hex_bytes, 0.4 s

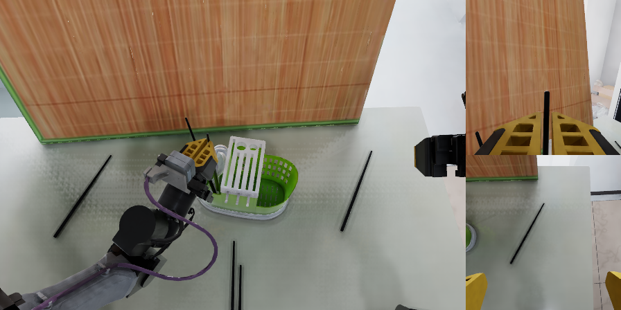R 365 534 263, -1 87 49, 100 -1 4, 93. L -53 571 298, 46 -23 86, 87 -7 -49, 4. Camera 849, -1 90 44, 100 1 0

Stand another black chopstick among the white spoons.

8008008008008008000007677F77E38037E37FEFFF
